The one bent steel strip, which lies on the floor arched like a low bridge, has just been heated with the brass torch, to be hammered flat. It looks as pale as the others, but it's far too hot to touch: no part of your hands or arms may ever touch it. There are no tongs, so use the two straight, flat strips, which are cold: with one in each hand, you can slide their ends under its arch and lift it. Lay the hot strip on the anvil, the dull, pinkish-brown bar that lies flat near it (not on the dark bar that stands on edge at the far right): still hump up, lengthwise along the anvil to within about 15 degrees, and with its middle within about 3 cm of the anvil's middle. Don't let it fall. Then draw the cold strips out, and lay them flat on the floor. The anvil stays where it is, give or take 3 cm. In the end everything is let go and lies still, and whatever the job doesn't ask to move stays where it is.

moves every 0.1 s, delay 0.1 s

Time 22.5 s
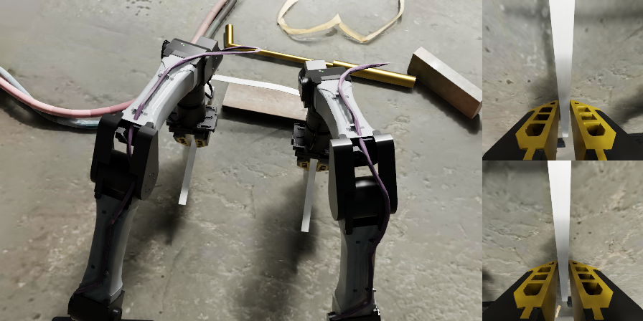C560 R541798419498599489598500483014 L479795433500599489599499485014

R504511503500504501490 L501524500494506502490
R502508503 L500521497495504502490
R501506500 L500517497495503502490
R501506497 L501514497496503501490
R502505495 L501514497496503501490
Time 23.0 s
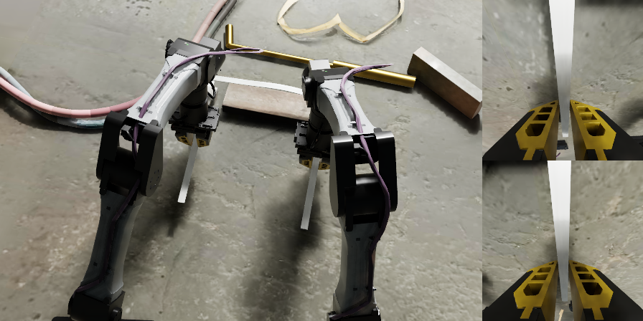C560 R542799421498600491598500480014 L480798434498599488598500483014

R502505495 L501514496496503501490
R502505494 L501514496496503501490
R501504495 L501513496496502501490
R500503497 L500509497497502500490
L500504498
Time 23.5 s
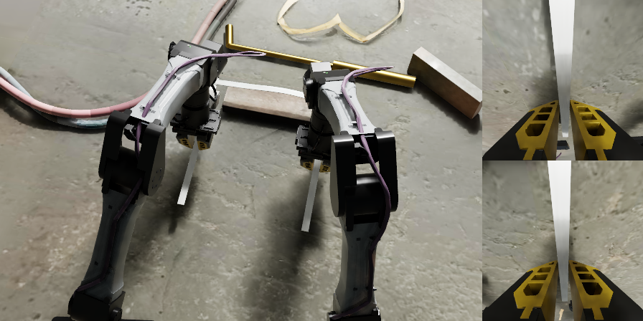C560 R543800420498599489598500479014 L480801434497599486598500481014

hold
hold
hold
hold
R499506499 L499506498
R500512498 L499512497
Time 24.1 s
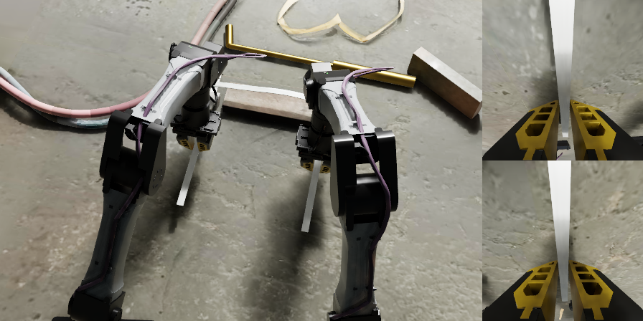C560 R542801420498599489598500479014 L480802433497599485598500479014

R500516498 L500515498
R500516500 L501513501501499500490
R500513503501499500490 L502510504
R500512505 L502510504501499500490
R500512505500499500490 L501513503499499500490
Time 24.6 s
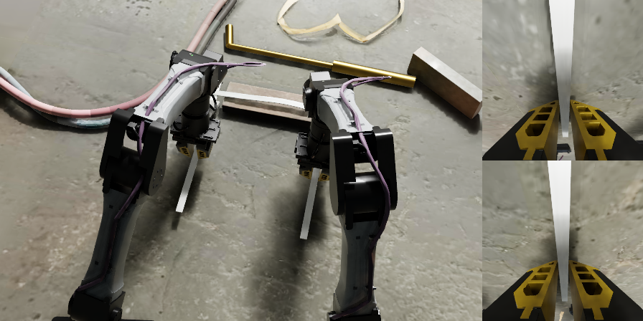C560 R542806419497599487598500479014 L479807432496599483598500479014

R500514503498499500490 L501516502
R501510502 L501513501
R501504502 L501508501
R501499503 L501504500
R500497503 L500504499
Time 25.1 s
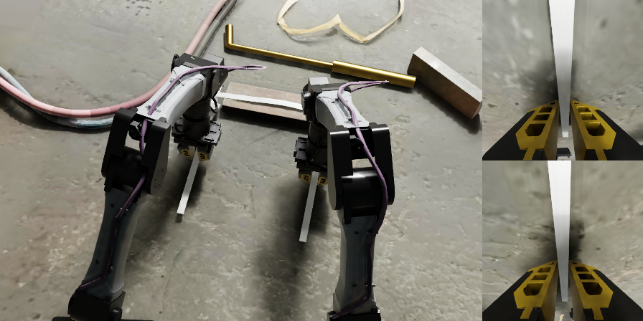C560 R542811419497599485598500479014 L480810433496599483598500479014

R501497503 L500504498
R500497503 L500503498
R500497503 L500503498
R500497502 L500503498
R500497502 L500503498
R500498500 L500502499
hold
